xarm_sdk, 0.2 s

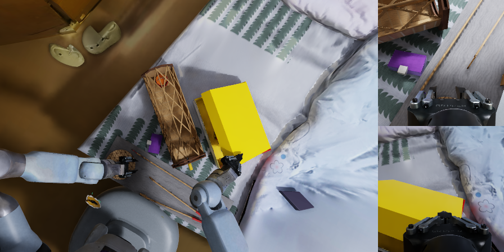R 631 -252 228, 63 -26 -73, -38 -93 0, 0. L 360 114 72, 20 -37 -91, -88 -47 0, 39. Camera 570 -40 1460, 5 3 -100, 49 -87 0
right.set_servo_cartesian([630.6, -252.1, 228.1, -179.9, -42.8, -22.4])
right.set_gripper_position(0)
left.set_servo_cartesian([359.9, 114.4, 72.0, -179.9, -25.1, -61.7])
left.set_gripper_position(318)

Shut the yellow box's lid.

right.set_servo_cartesian([617.0, -240.7, 209.4, -180.3, -42.5, -21.7])
left.set_gripper_position(331)
